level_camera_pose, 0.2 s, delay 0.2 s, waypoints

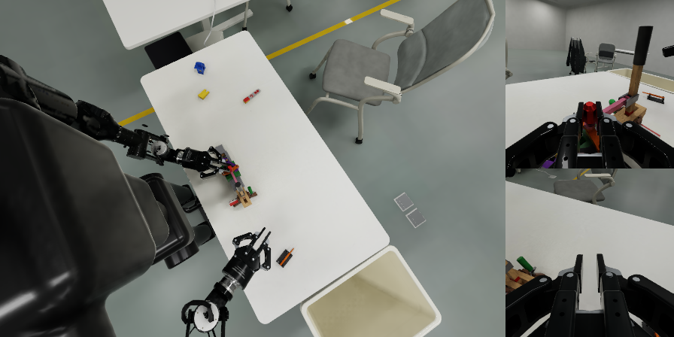R 38 655 -49, 57 42 71, 79 -5 -61, 17. L -96 733 180, 97 3 -23, -22 -11 -97, 18. Camera 846, 0 97 23, 100 0 0
R509664238557542571579495439017 L476683295597503477478489403018

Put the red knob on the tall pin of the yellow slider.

R510664237557542571579495439017 L477684295597503477478489403004
